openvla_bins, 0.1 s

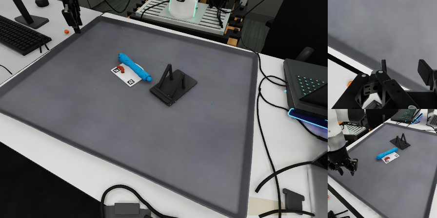R -349 -335 641, -10 53 84, 14 84 -52, 54. Camera 414, 2 -56 -83

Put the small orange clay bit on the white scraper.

124 125 131 128 129 131 154
